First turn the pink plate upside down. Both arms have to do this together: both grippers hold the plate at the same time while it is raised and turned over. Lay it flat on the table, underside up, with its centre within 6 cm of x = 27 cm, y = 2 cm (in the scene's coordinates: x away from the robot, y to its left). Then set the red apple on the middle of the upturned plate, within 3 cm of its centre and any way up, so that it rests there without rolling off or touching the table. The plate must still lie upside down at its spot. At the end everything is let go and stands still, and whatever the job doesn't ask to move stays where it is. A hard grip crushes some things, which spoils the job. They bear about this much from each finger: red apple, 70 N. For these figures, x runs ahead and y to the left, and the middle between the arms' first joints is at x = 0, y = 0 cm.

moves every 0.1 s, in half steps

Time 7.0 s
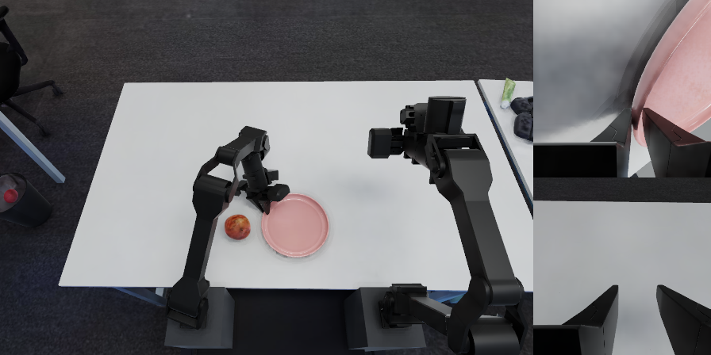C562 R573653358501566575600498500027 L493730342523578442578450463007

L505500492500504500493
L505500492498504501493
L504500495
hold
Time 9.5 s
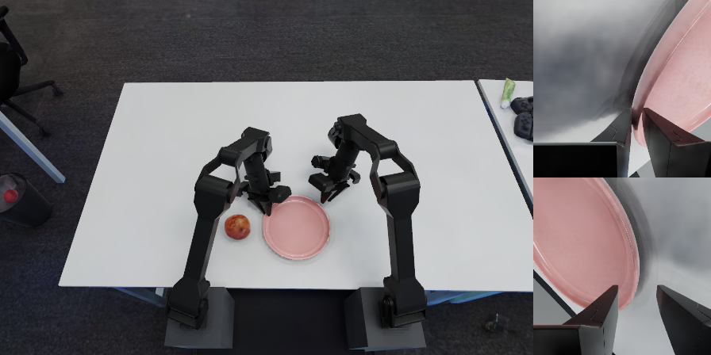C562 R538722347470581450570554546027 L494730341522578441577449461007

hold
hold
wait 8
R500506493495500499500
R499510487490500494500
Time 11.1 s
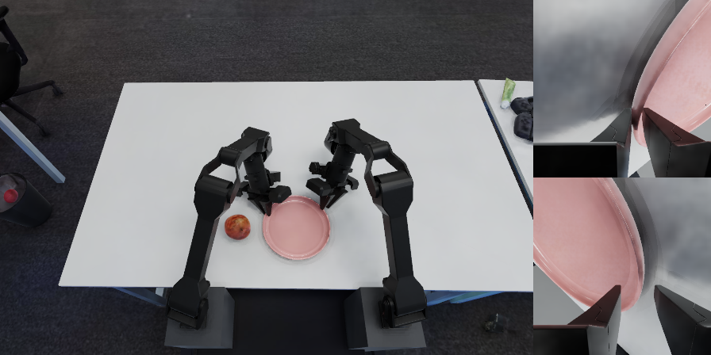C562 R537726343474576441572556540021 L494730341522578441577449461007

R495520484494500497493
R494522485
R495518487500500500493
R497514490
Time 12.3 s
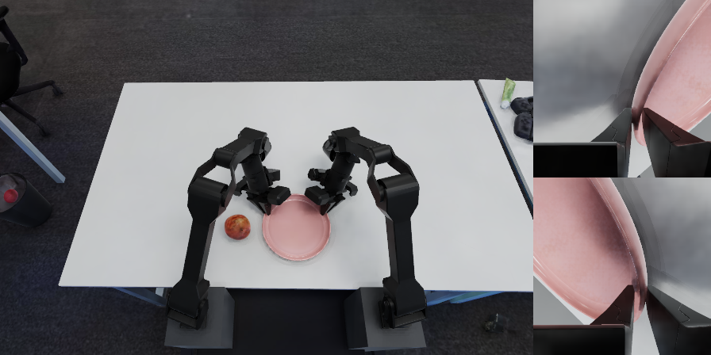C562 R536726340473582449572552546006 L494726341524584451575452455007

R499454503532496507493 L499452498531502489494
R499448503533494509494 L499448498531502489494
R498468501519496505494 L499468498519502493494
R499490498505500501494 L500488500507500496494
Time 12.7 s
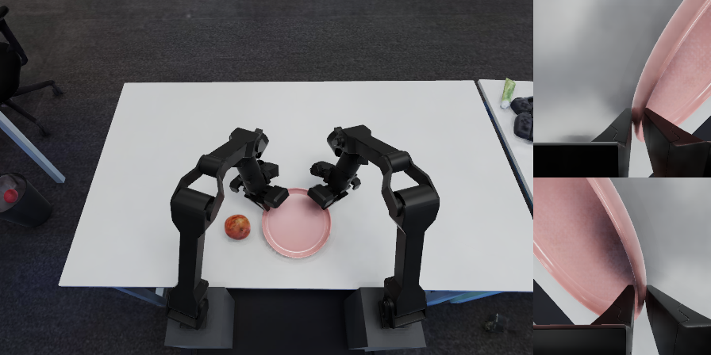C562 R536718340470588464568546557006 L494718340528589465572456447006

hold
hold
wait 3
R501478502514496504494 L500476500511500496494
R498452504525494506494 L500452500523502491494
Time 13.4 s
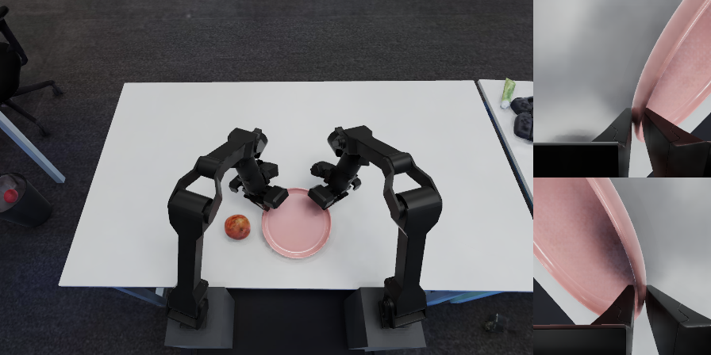C562 R536718340470589465568546557006 L493717340529589466572456446006

R499436505533492509494 L499436498533502490494
R499432505536490509494 L498434497535502489494
R498432508537488508494 L498434497537502492494
R498434508539490507494 L497436499536502495494
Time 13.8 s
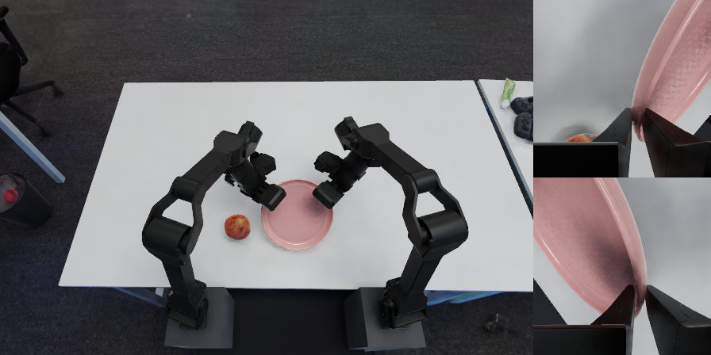C562 R535703341466593487560532573006 L493702340536593491568467435006

R498440508541492506494 L497440499537500497494
R499444505540492504494 L499444498538498498494
R497448506539494503494 L498452497539496503494
R497454506539494503494 L499458498539496503494
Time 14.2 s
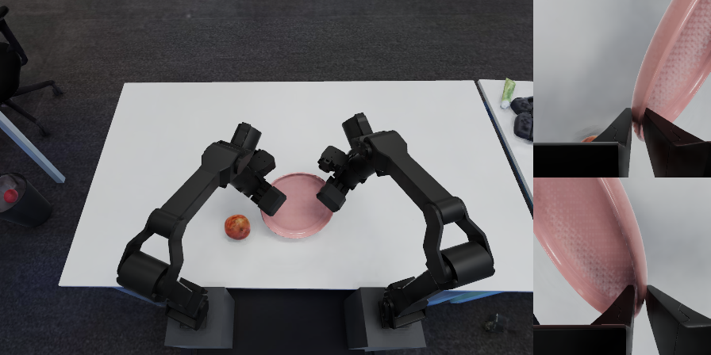C562 R535692342463592511556513582006 L493692340536592516569485429006

R500462507540496504494 L499464498539496503494
R500468507540496504494 L499470498539496503494
R499474505540496504494 L500476496540494504494
R500478504540496504494 L500482496538494505494
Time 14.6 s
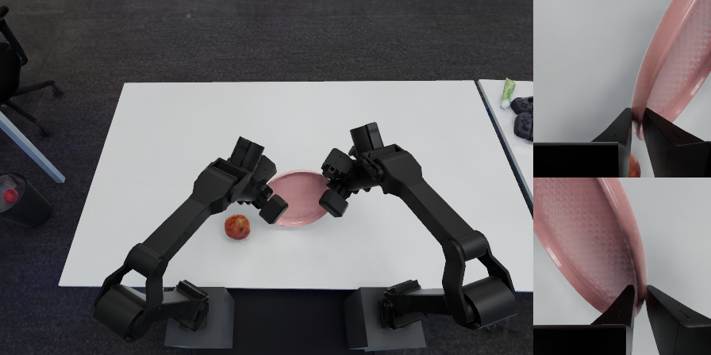C562 R535687343460585534553491584006 L493686339533585542571507430006

R499482503540496504494 L501484497538496505494
R499486503540496504494 L499488498540496504494
R501490502540498504494 L500492496540496504494
R500490500541498506494 L501496495537498504494
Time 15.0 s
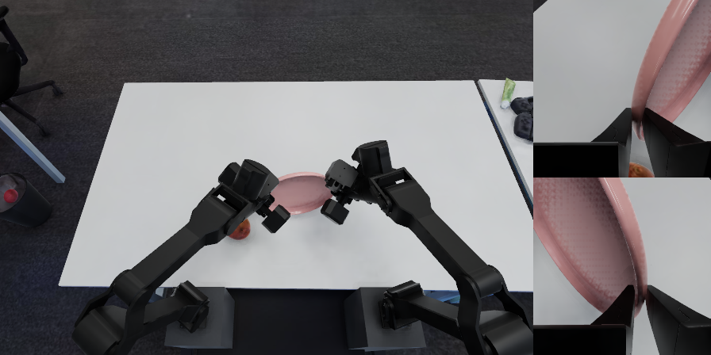C562 R535685343456571555552470580006 L493684339529571564571529436006

R499496498540498504494 L500500496538500505494
R501502497540498504494 L500506496538500505494
R500510496539494503494 L501514495538504505494
R500516496539490503494 L502518492536508506494
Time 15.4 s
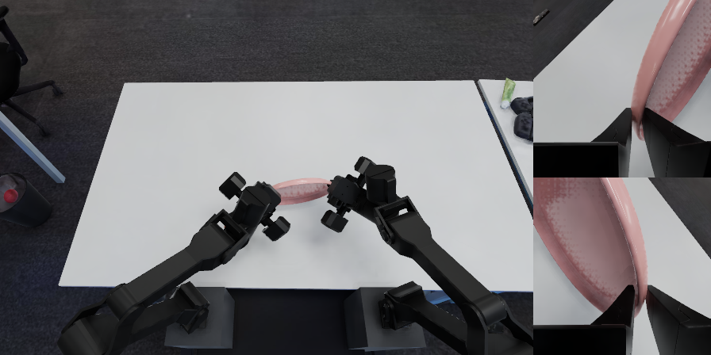C562 R535687343453553571551451571006 L493686338529553580569547445006

R499520494532488500494 L500524493530510508494
R499522494525488499494 L501526495524512509494
R499524494520488498494 L501528495519512509494
R499524494518488499494 L502528492515512510494
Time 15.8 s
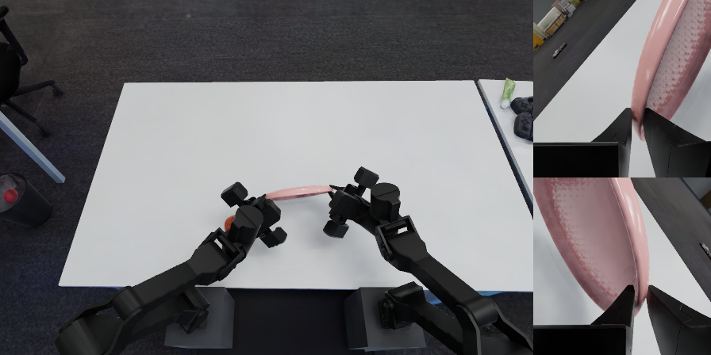C562 R536691342449542575546440566006 L494690337533541585562558448006

R497524495517488497494 L500530493512510509494
R498526497514488496494 L500530496511510507494
R498526497511490496494 L502532496510508508494
R498526497509490495493 L502530496507508508494
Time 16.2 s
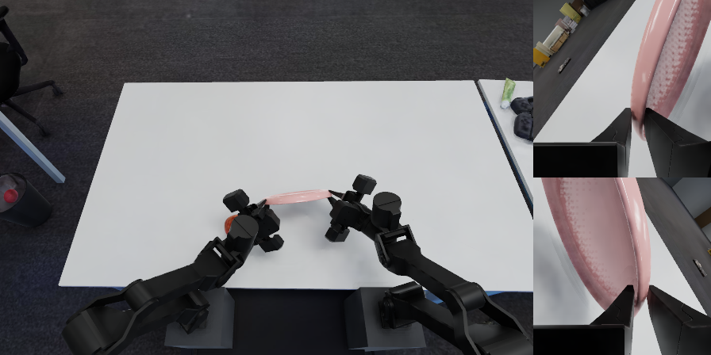C562 R536697341444536574540434563007 L494696336537536586556565449007

R498528497509492495493 L502532496504508507494
R498528497507492496493 L501532497504508507494
R498526497507494496493 L501530497504506507493
R499526498507494496493 L501530497504506507493
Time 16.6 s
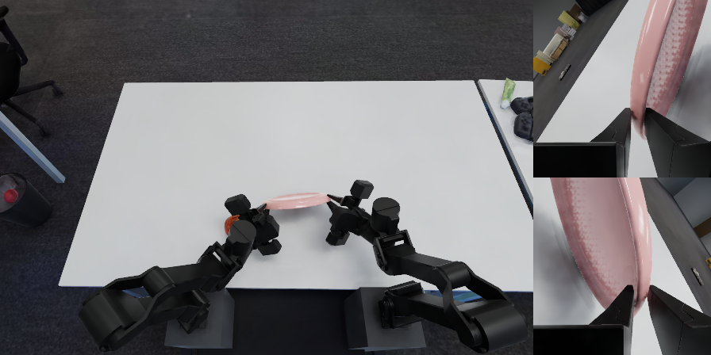C562 R536702341441534573535429561007 L494702336539534585551569449008

R499526498505494497493 L501528497503504505493
R497522499 L501526497
R498516497 L501518497
R497508495 L500512496
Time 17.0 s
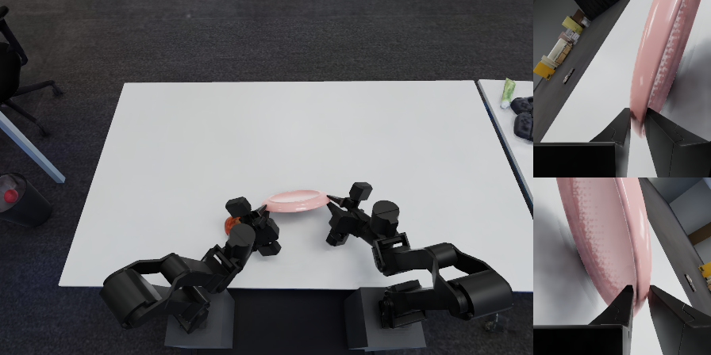C562 R536704341440531574533426558007 L494704336539532586550571451008

R499510491499492487514 L501512490497508515514
R500518484501486474509 L503518485496514528509
R501520481504482467515 L503520482495520535515
R501514486507482468500 L505514485498520532500
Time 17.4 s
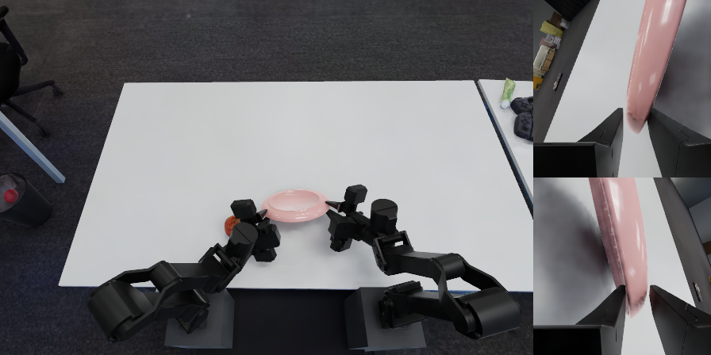C562 R535708338439541568517423561018 L494708333541542581533576444018

R497512488507482468513 L506514487499520531513
R497516488507480468506 L506516487498520532506
R494516490507480468510 L507516489498520532511
R494516490507480468505 L508518490499522533506
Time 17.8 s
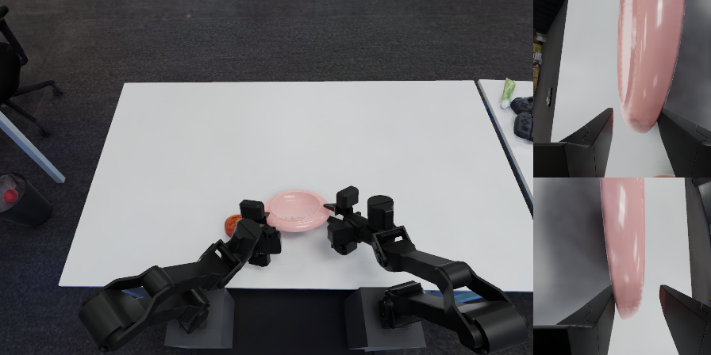C562 R535711335440551561492420559032 L495711330542553574508579439033

R493520488508478470510 L511520491499522531510
R494522490506476471506 L511520491498524529506
R492522491504476472509 L513524490498524529509
R491524489504476472505 L513524490497524527505
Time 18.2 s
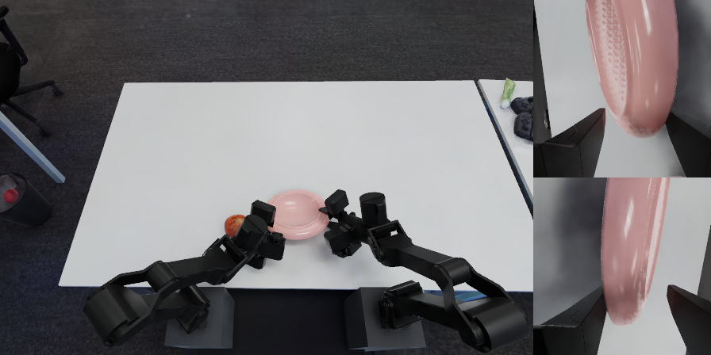C562 R534716332442562552463422551045 L497716328543563565478577440046

R491524489504476475508 L511524491498524524508
R492524491503478477505 L511524491497522523505
R492524491501478478507 L510526494496522521507
R493526492501480478500 L510524494496522521500
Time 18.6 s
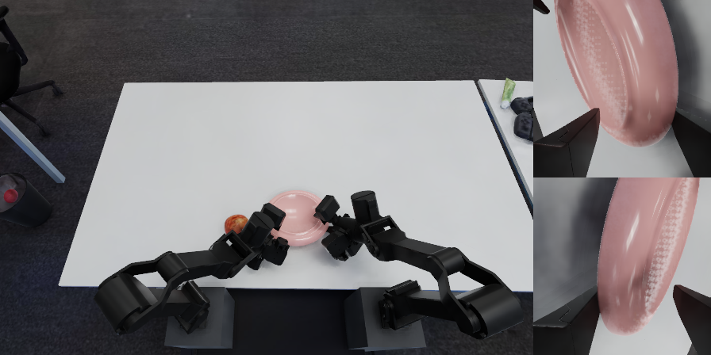C562 R533720330444570545446428544053 L499720326542570557460571442053

R491526493501480481505 L510526494494520517505
R492526495500482484500 L509526492496518516500
R494524494498484485500 L509526495495516512500
R497524495499484487500 L507526496494516513500
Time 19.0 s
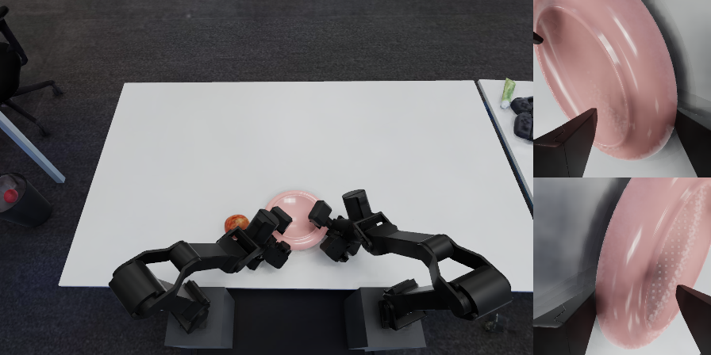C562 R531725328447576537432436536057 L500725325541577549445563446057

R504514495499490491500 L497514495495510508500
R514504496 L488502491
R519498496 L481500488
R520500495 L482500490
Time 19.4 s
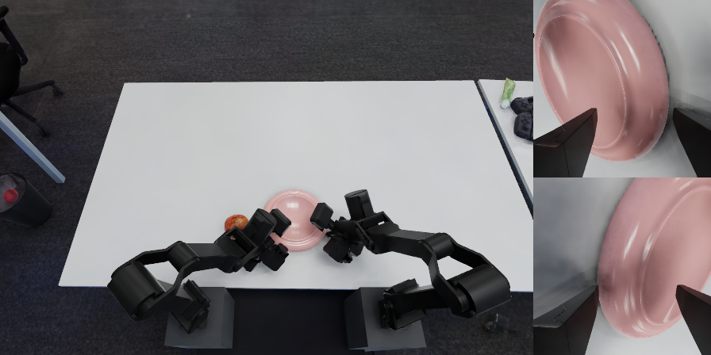C562 R534727327449579535429439534057 L499727323541579545441561447057

R519500496 L483500491
R517500497 L483502491
R515470505500504500500 L492476498
R517444513500506500500 L499452503502498499500
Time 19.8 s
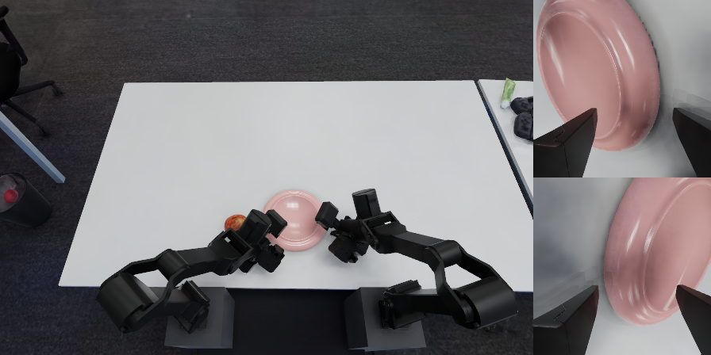C562 R537725327449578535429438533057 L496725322541579545441561447057

R536422518500514500500 L499438505502496499513
R553414520500520500500 L492440502501496502513
R544438511500516500500 L491458501501496502520
R528466504500510500500 L493480500500498500513
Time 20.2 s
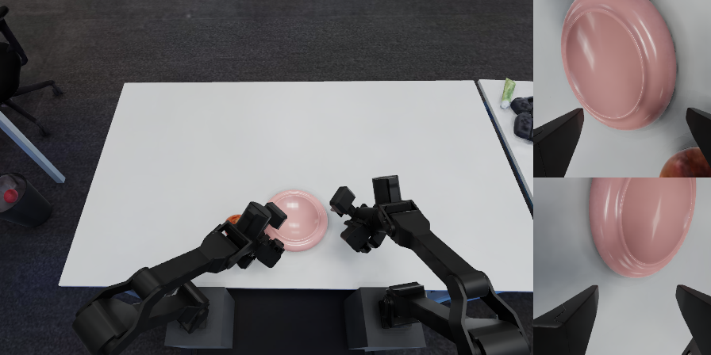C562 R545710330453579540433439542057 L496714323540579546442561446083

R521478499502508499500 L496488500500498500507
R522476501502508499500 L497486502
R522478501500508500500 L497488499
R522478501500508500500 L495488499
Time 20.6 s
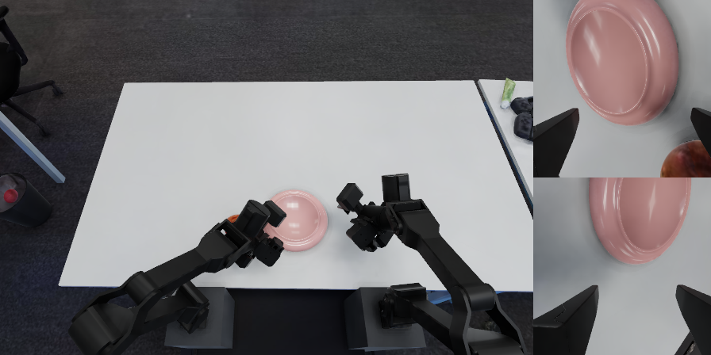C562 R549706330455579543436439546057 L495712323540579546442561446085

R520478502500508500500 L496488500
R515482503 L496490500
R515482498500506500500 L496492500500498500500
R520480495500508500500 L496490500
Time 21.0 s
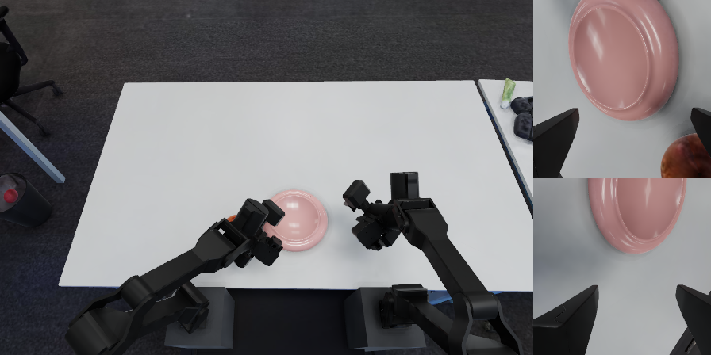C562 R552702330457579545438439548057 L494710323539579547442561445085

R523478496502508499500 L496488500
R523478496502508499500 L495490499500498500500
R520478495501508502500 L495490499
R520480495500508500500 L496490500
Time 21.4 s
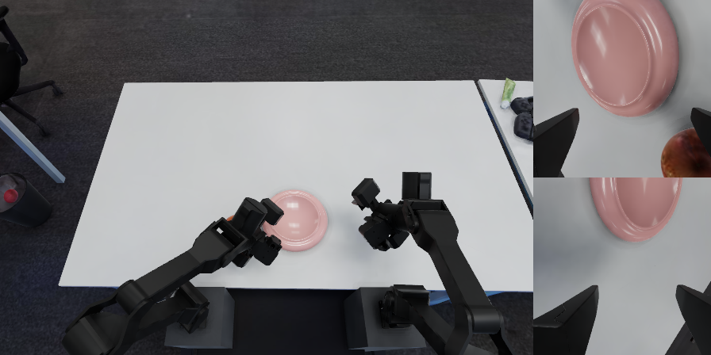C562 R556698329460578547441438552057 L494708322539579547443561445085

R519482496500508500500 L496492500
R517484497500506500500 L496494500500498500500
R511490498 L497496499
R510488497502504499500 L497494499
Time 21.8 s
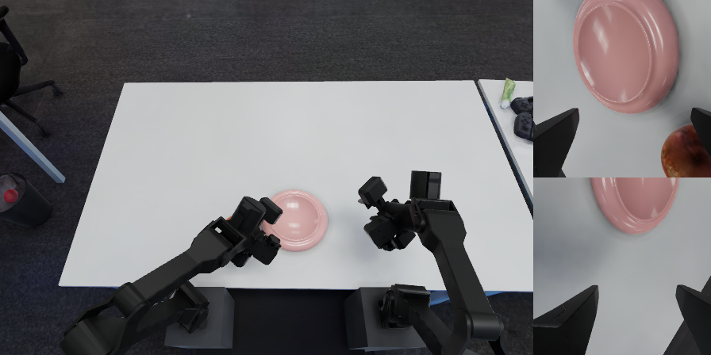C562 R559695329462578549443438554057 L493707322539579547443561444085

R511488496502506499500 L497496499
R511488496 L498494501
R510490497500504500500 L497496499500498500500
R509492495500504500500 L498494501
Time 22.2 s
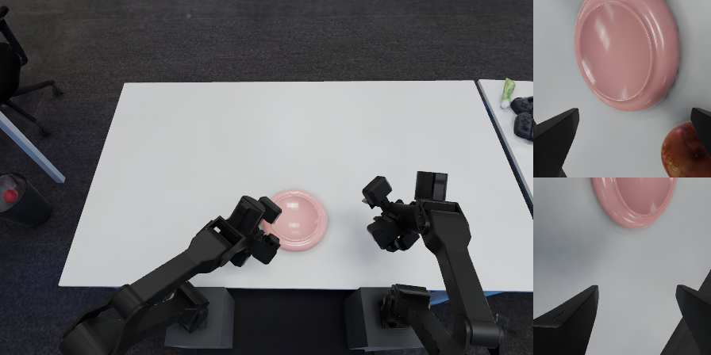C562 R561693328463578550445438556057 L492706322539579547444561444085

R509492495 L497496499
R508492498500504500500 L497496499
R508492498 L498496501
R505492497500504500500 L498498501
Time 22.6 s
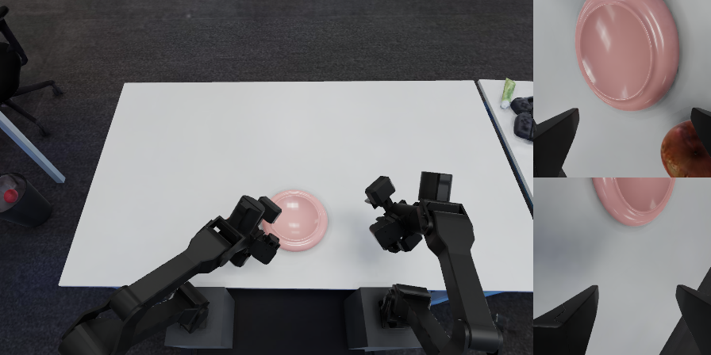C562 R563692327464578551446438557057 L492705322538579547444561444085

R507494496 L497498499
R505494497
R508492498502504499500 L497498499
R508492498 L498496501502498499500
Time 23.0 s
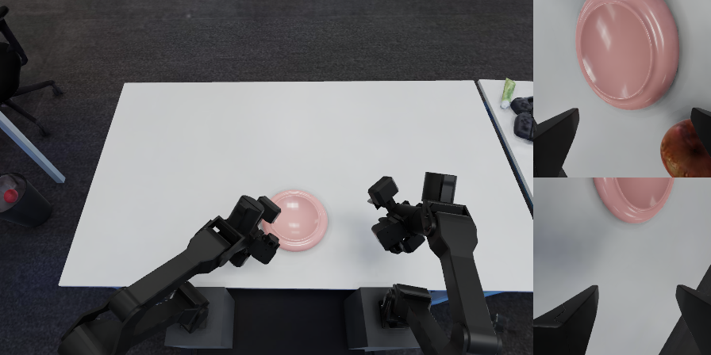C562 R564691326465578552447438558057 L492705322538579547444561444085

R508492498 L498496501
R506494499500504500500 L497496499
R505494497
R505494497
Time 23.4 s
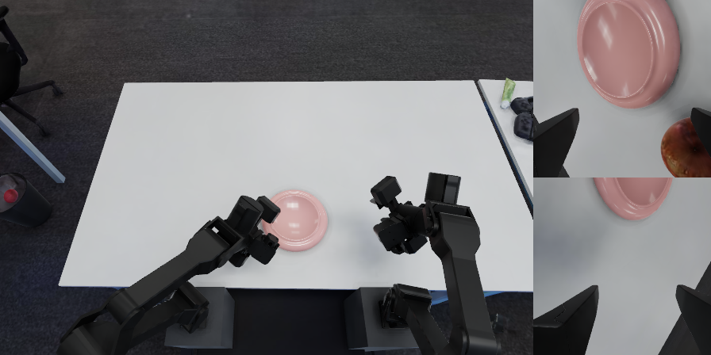C562 R565690325467578552449438559057 L492704322538579548444561444085

R503496498
hold
hold
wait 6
L495500503498496504500
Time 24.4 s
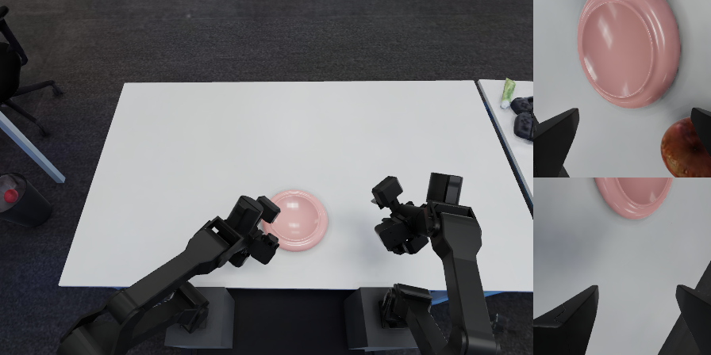C562 R565689325467578553448438559057 L492704322538579548445561444085

L484506509485490511500
L469512518473484518500
L455516522462478522500
L446518523452472526500
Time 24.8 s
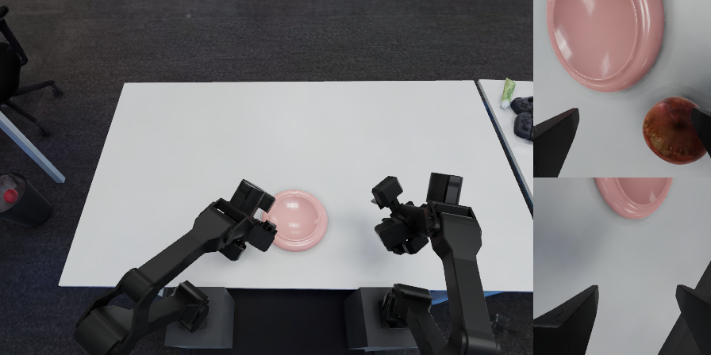C562 R565689325467578553448438559057 L486705325524589538445545430085

L440514521450470525500
L439512515449470523500
L445508509453472518500
L457506506463478512500
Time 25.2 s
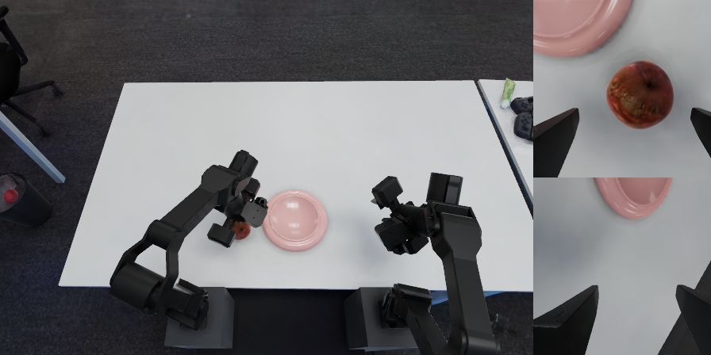C562 R565689325467578553448438559057 L474707329503600505460506409085

L476502503476486507500
L490502499490494503500
hold
hold
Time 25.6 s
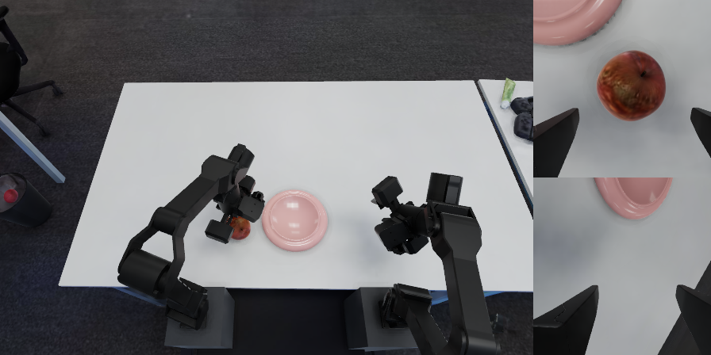C562 R565689325467578553448438559057 L472707329500600498464498407085

hold
hold
L502510499
L503518501
L503524501
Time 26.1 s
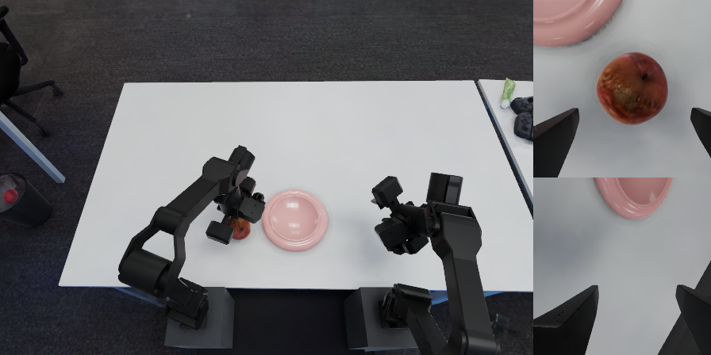C562 R565689325467578553448438559057 L472709329500600498464499407085

L502526499
L500528500
L500526500
L500526500
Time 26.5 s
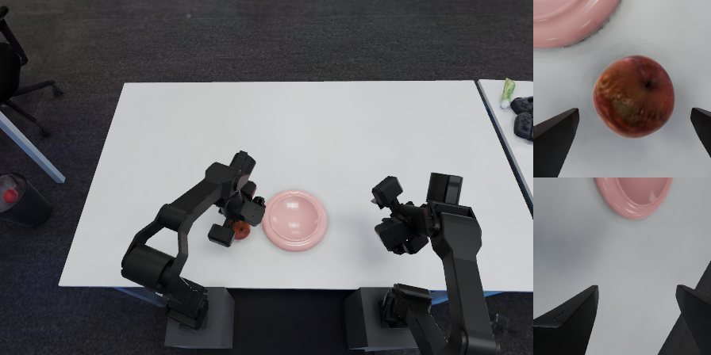C562 R565689325467578553448438559057 L472715329500600498464499407085

L500528500
L500528500
L500526500
L500528500
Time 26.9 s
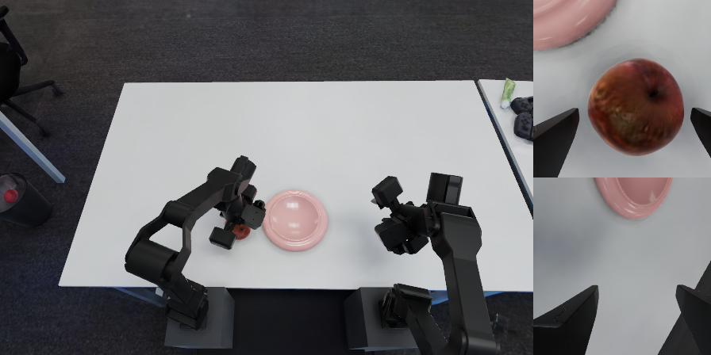C562 R565689325467578553448438559057 L472719328500600498464499407085

L500528500
L500524500
L500520500
L500512500498502501477
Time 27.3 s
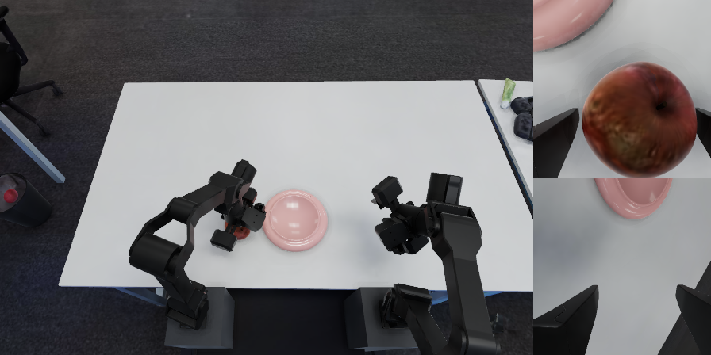C562 R565689325467578553448438559057 L472724329500600498464499407079

L499506498498502501477
L500502500500502500490
L500502500500500500495
L499500498500500500495
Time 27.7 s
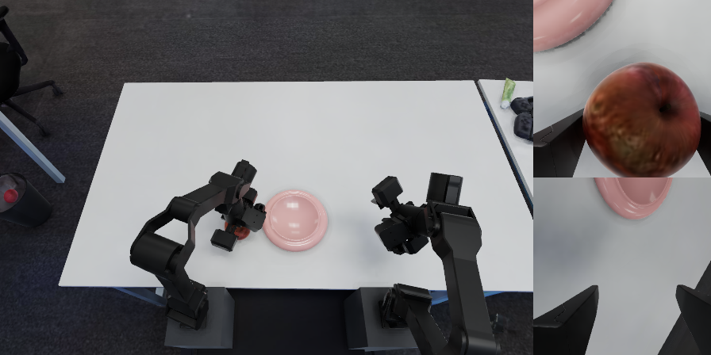C562 R565689325467578553448438559057 L472724329500600498463499407069

L499500498500500500495
L499502498500500500505
L500500500
L500480500
L499460498
L500448500
L501448502
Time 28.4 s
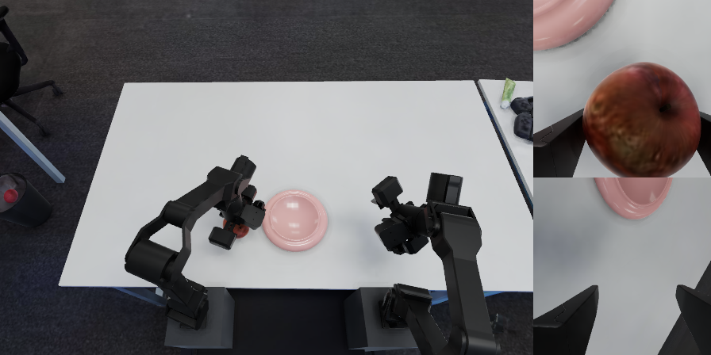C562 R565689325467578553448438559057 L472717328500600497463498407069

L502448503
L501448502
L501468502
L501488502
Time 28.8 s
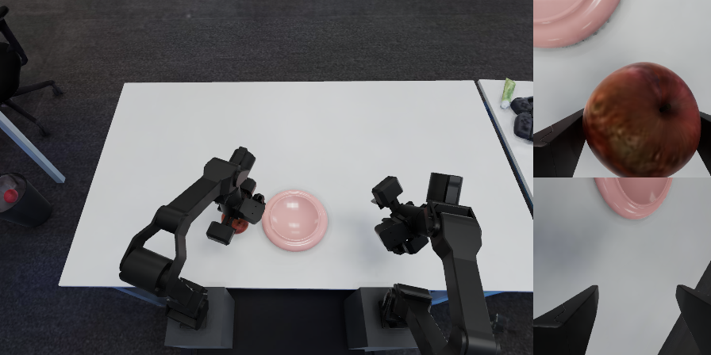C562 R565689325467578553448438559057 L472710328500600498463498407069

hold
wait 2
L510498506500502500500
L537496520500512500500
L574498535500522500500
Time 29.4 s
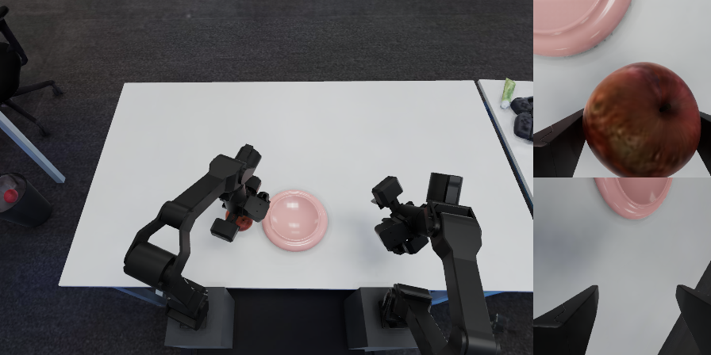C562 R565689325467578553448438559057 L477709331500600498459498409069

L608502541500530500500
L632508539500534500500
L639516527502534499500
L634522514502532499500
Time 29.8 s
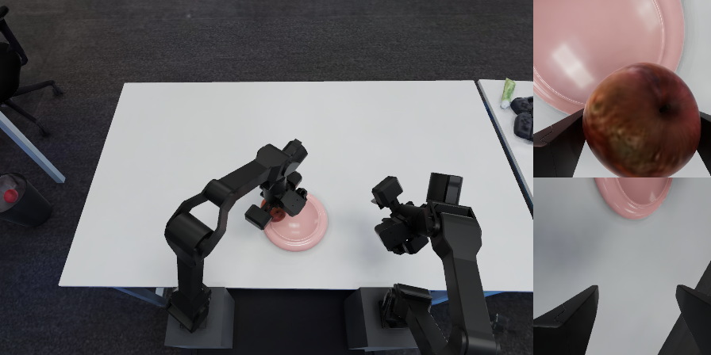C562 R565689325467578553448438559057 L499712338500600498441498419069

L610522502500526500500
L571516498500516500500
L527508498500506500500
L504500502
